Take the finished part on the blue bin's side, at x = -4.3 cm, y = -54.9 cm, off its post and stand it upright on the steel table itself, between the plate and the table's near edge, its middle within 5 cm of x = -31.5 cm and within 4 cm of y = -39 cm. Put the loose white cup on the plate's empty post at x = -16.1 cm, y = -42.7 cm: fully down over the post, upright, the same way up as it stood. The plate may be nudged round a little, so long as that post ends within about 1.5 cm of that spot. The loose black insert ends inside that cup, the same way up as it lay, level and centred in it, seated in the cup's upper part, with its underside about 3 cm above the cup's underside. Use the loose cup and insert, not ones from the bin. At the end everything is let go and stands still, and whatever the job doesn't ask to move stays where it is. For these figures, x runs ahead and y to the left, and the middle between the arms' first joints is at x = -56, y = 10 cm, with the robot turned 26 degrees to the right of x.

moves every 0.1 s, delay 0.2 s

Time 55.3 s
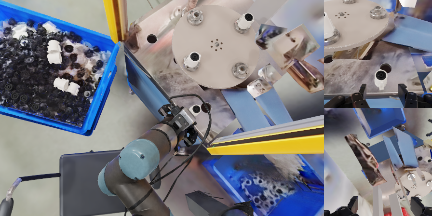C577 R662575270486588546403497475088 L542681280552574542563500422059

L499497498
hold
hold
hold
hold
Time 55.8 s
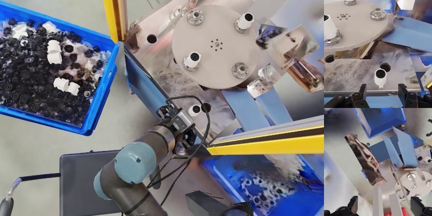C577 R662575270486588546403497475088 L541679279552574542563500422059

hold
hold
hold
hold
hold
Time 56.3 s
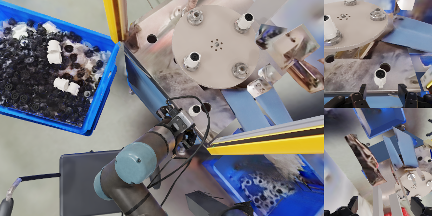C577 R662575270486588546403497475088 L541679279552574542563500423059

hold
hold
hold
hold
hold
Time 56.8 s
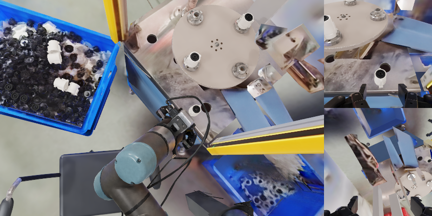C577 R662575270486588546403497475088 L541679279552574542563500423059

hold
hold
hold
hold
hold
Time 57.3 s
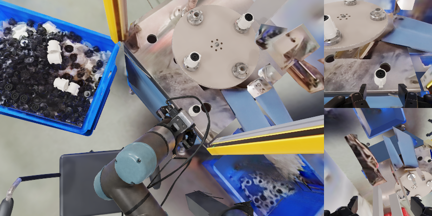C577 R662575270486588546403497475088 L541679279552574542563500423059

done
